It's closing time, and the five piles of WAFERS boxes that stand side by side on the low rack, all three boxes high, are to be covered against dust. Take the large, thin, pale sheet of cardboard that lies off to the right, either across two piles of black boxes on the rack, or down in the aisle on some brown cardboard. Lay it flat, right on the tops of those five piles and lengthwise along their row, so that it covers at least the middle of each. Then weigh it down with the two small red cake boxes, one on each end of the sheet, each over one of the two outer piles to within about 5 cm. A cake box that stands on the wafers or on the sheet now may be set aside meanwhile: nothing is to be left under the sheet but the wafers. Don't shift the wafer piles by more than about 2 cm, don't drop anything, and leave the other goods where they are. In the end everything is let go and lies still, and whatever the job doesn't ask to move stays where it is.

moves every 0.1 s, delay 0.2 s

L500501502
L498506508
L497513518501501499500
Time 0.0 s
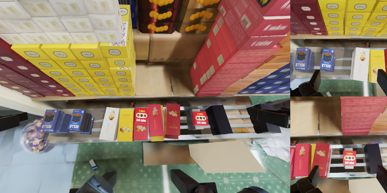C568 R591584272500588547600500500087 L406582267498588547600499505088

L496521527501502498500
L497529536501504497500
L500537542501504496500
L505545548502505496500
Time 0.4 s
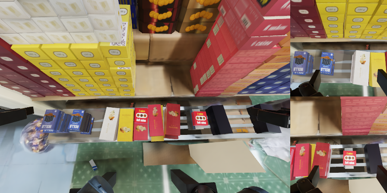C568 R591584272500588547600500500087 L405587274500588548600498504088

L512552550502505495500
L520559551502505495500
L529565549501505494500
L538570545501506494500
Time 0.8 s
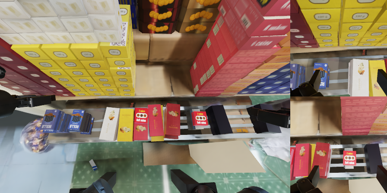C568 R591584272500588547600500500087 L407604291508587549600493497088

L546574539501507494500
L554576531501507494500
L560577522501506494500
L564575512500506494500
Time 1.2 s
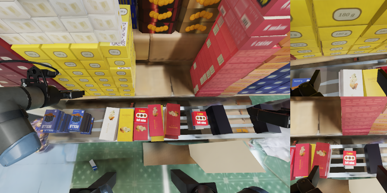C568 R591584272500588547600500500087 L421630307518585550598486489088

L566572503500506494500
L567567494499507494500
L565562486499506494500
L561556480499506494500
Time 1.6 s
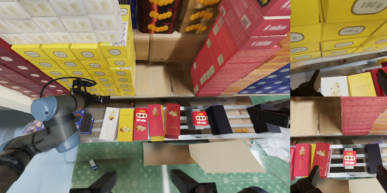C568 R591584272500588547600500500087 L448659311529583548596478481088

L555549476499505495500
L549541474499505495500
L542533474499504496500
L533526477499503497500
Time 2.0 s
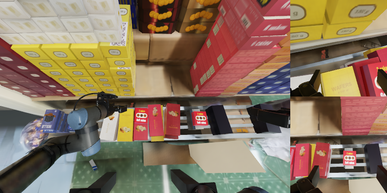C568 R591584272500588547600500500087 L468678303538581544592471474088

L524519482499502498500
L514512489
L506505495
L502501498
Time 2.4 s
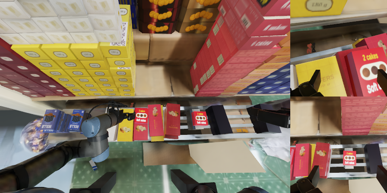C568 R591584272500588547600500500087 L478686296542580542590468472088

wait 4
R498502503
R493507510
R485515521
R476524531500500501500
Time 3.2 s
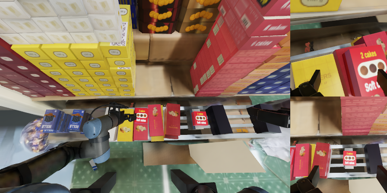C568 R591584273500588547600500500087 L479686295542580542590468472088

R468532540501500502500
R460541544
R453549546501500502500
R447558545
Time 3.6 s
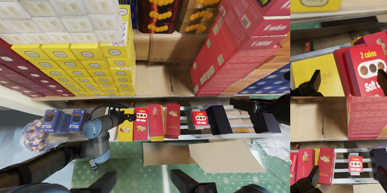C568 R582593284499588548600501500087 L479686295542580542590468472088

R443565541501500503500
R439571535501500503500
R438574527502500503500
R439577518502500503500
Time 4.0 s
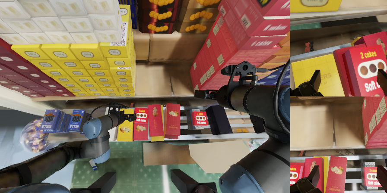C568 R560617302496587549600505500087 L479686295542580542590468472088

R442579509502500503500
R445578500501500504500
R450575492501500503500
R456570486501500504500
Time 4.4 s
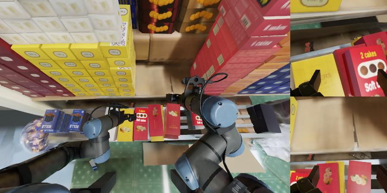C568 R541642307493585551600508500087 L479686295542580542590468472088

R463565481501500503500
R470558478501500503500
R476550476501500503500
R482542477501500503500
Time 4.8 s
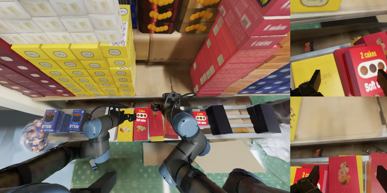C568 R524670301489584553599513500087 L479686295542580542590468472088

R486535479
R491527482500500502500
R494519486
R497511491
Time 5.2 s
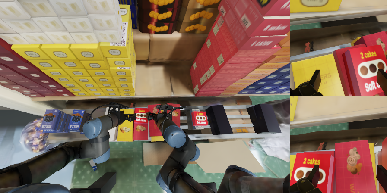C568 R519682294486583554599516500087 L479686295542580542590468472088

R498505496
R499502499
hold
hold
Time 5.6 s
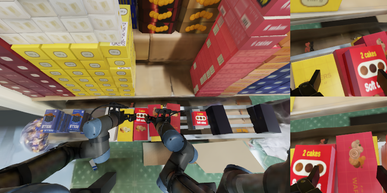C568 R518686291485583554599517500087 L479686295542580542590468472088

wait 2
R499502500500500500460 L500502500500500500460
R499503501500499500460 L500504500500500500460
R498506501500499500460 L501507500500500500460
R498507501500499500460 L501509499500500500460
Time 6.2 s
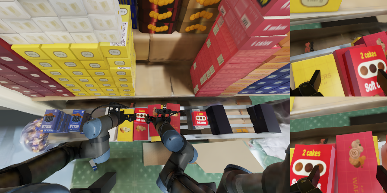C568 R517686291485583554599517500079 L479686295542580543590468472080

R497509500500500500460 L501509499499499500460
R497508500500499501460 L501509499499499500460
R497508501500499500464 L502509499499499500463
R498508501500499500480 L502510499500500500478
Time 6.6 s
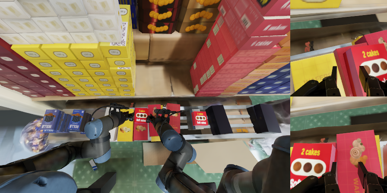C568 R517689292485583553598517501028 L479689295542580543591468472030

R497509501500500500493 L502510499500500500493
R496509500 L502510499
R496509500 L503510499
R496509500 L503510500
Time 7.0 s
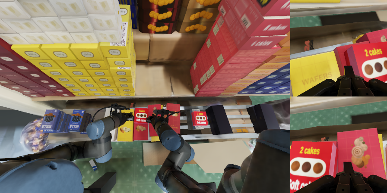C568 R515693292484583553598518502000 L480692295541580543591468473000

R496510501 L504510500
R495510501 L504510500
R496509501 L504510500
R496508500 L504510500
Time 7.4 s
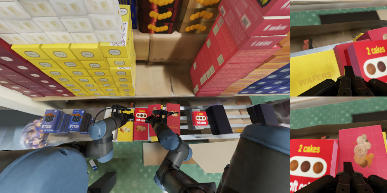C568 R514696292484583553598518502000 L481695295541580543591468473000

R494506500 L506508500
R492504500 L508506499
R491503501 L509504500
R491503501 L509503499
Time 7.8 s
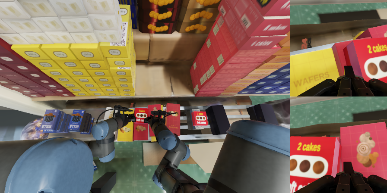C568 R512698292484583553598518502000 L483698294541580543591468473000

R493501501 L506501500
R494499500 L506500499
R495489500 L506490499
R496479500 L507481499
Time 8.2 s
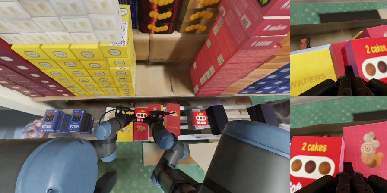C568 R511699293485583553599517501000 L484699295540581543591468474000

R504468503 L514469502
R512466505 L522467505
R518463508 L528464507
R519463508 L530464508
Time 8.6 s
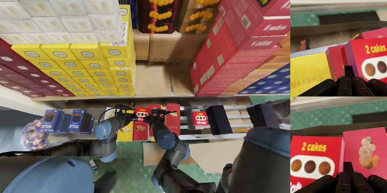C568 R514691294485583553599517501000 L487690296540581543591469474000

R520462509 L530463508
R520462509 L530463508
R516467507 L526468507
R513472506 L522473506
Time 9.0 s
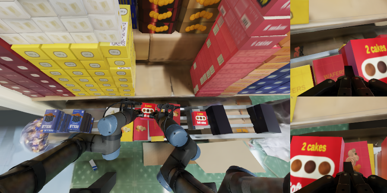C568 R523678297485583553599517501000 L496677299540581543591468474000

R504485503 L514485502
R499492501 L509493500
R495498500 L505499499
R495498500 L505499499
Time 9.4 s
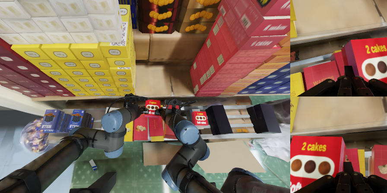C568 R527671298485583553599517501000 L501671300540581543591468474000

R495498500 L504499499
R495498500 L504499499
R495498500 L504499499
R495498500 L504499499
R500499503500498501500 L509500502500500499500
R504501506500497501500 L513502504500499499500
R508502509500497501500 L517503507
R503501506 L512502504500499499500
R504500506500498501500 L513501505
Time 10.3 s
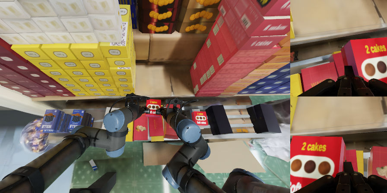C568 R529672300485583553599517503000 L503672301540581543592468475000

R505501507500497501500 L513502505500499499500
R508502509500496501500 L517503507500499499500
R508502509500497501500 L516503506500498499500
R509502509500497501500 L517502507
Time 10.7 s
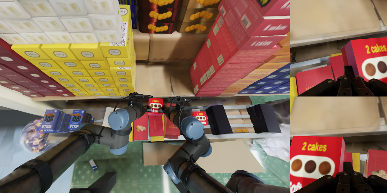C568 R533673303483583553598517505000 L507673304539581544592468477000

R507502507 L514502506501499499500
R506502508500497501500 L514502506
R506502508 L514503507500498499500
R508502511500497501500 L515503509
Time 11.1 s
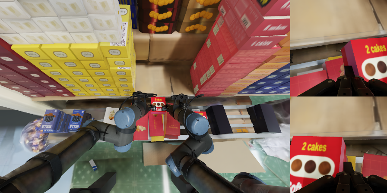C568 R537674305482583552598517507000 L511674306538581545592468479000

R508503510500497501500 L515503508500498500500
R508503510500497501500 L515503508
R506502507 L513502506
R504501509500498501500 L511501508500500499500
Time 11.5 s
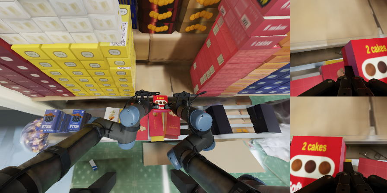C568 R541675309481583552598517510000 L515675309537581546593468482000

R502501511 L509501510
R503501515500497501500 L510502513500499499500
R504501514 L511502513
R504502513 L511502512
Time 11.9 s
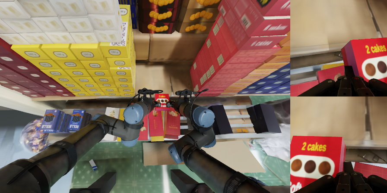C568 R544676313480583552598517511000 L517676312536581547593468483000

R502501514 L509502513
R500501515 L507501514
R499500516 L506501516
R499500516 L505501515
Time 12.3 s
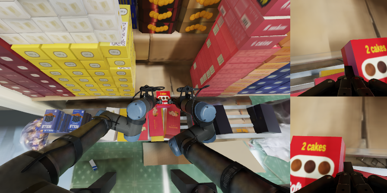C568 R546677318479583552598517512000 L520676317536580547593468483000

R499500516 L505501516
R498500511 L504501510
R498500511 L505501511
R498500512 L504501512
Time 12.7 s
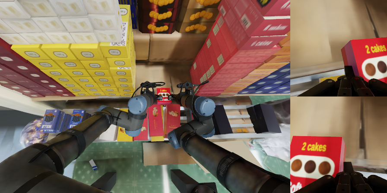C568 R547677325479583552598517512000 L521677324536580547593468483000

R498500516 L505501516
R498501515 L505501515
R498501516 L505501515
R498500511 L504501510
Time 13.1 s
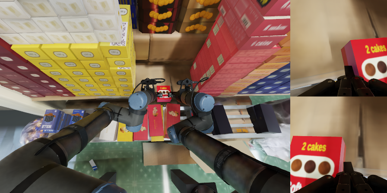C568 R548677329479583552598517512000 L521677328536580547593468483000

R498502510 L505502510
R499503511 L506504511
R499504513 L506505513
R499506509 L506507509
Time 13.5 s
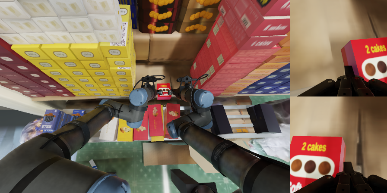C568 R548678334479583552598517512000 L522678333536580547593468483000

R499508506 L506509506
R499507503 L505507503
R498504502 L504504501
R501500500 L499501499
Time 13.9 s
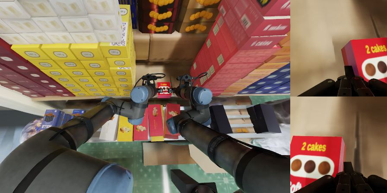C568 R549681337479583552598517512000 L522680336536581547593468484000

R505500500 L496500499
R507499500 L494500499
R508499500 L493499500
R505492497 L495493497
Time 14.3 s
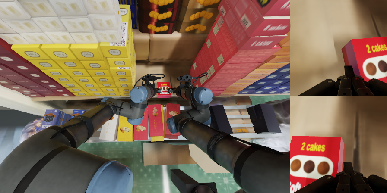C568 R550681337478583551598518513000 L522681336537580547593468483000

R504486494 L496486494
R504475487 L497475487
R504470482 L497470482
R504464471 L499465472
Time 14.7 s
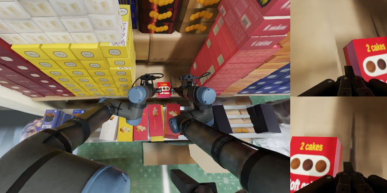C568 R552678336478583551598518513000 L520677334537580547593468483000

R502463465 L501464465
R502462459 L502463459
R501462459 L501463459
R501468463 L501469464
